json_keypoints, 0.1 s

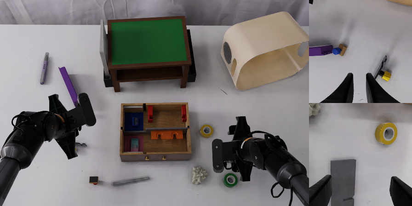R 308 -203 78, 37 12 -92, 92 6 38, 69. L 341 233 129, 38 -8 -92, -88 -34 -34, 14. Camera -9 8 972, 45 1 -89, 2 -100 0
{"right": {"points": [263.4, -217.6, 188.1, 267.2, -206.1, 60.7, 349.1, -200.6, 94.6]}, "left": {"points": [295.0, 243.0, 239.6, 326.0, 227.2, 123.5, 356.1, 238.8, 135.0]}}

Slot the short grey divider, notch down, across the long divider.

{"right": {"points": [278.9, -227.2, 179.0, 263.3, -214.3, 53.1, 346.9, -208.4, 72.8]}, "left": {"points": [294.5, 244.9, 246.8, 328.8, 229.8, 131.5, 358.6, 242.2, 143.9]}}
